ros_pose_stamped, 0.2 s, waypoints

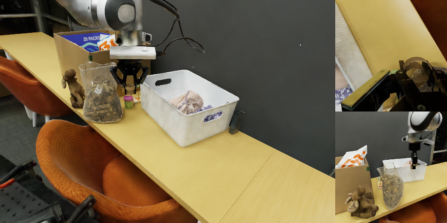R 688 16 199, -2 -1 -100, -69 73 1, 31. Camera 164 -445 544, 74 42 -53, 53 -85 7
pose: {position: {x: 0.6878, y: 0.0158, z: 0.1987}, orientation: {x: 0.369, y: -0.929, z: -0.001, w: 0.012}}
gripper: {position: 0.0311}

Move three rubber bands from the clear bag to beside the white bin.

pose: {position: {x: 0.6880, y: 0.0045, z: 0.1574}, orientation: {x: 0.389, y: -0.921, z: 0.002, w: 0.000}}
gripper: {position: 0.0212}
